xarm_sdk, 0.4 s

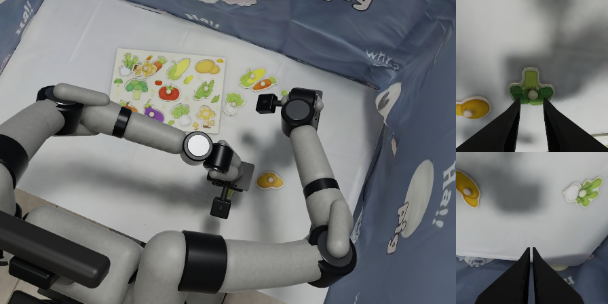R 480 -271 120, 2 -16 -99, 99 16 -1, 3. L 306 -148 26, 3 1 -100, -12 99 0, 30. Camera 22 -247 1278, 27 10 -96, 37 -93 1
right.set_servo_cartesian([479.5, -270.9, 120.0, -179.7, 9.0, 99.4])
right.set_gripper_position(33)
left.set_servo_cartesian([305.7, -148.4, 26.2, 179.7, 1.5, -173.1])
left.set_gripper_position(279)

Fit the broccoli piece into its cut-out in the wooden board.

right.set_servo_cartesian([479.5, -270.8, 119.8, -179.7, 8.9, 99.3])
right.set_gripper_position(41)
left.set_servo_cartesian([303.9, -147.9, 18.4, 179.7, 1.3, -173.8])
left.set_gripper_position(293)
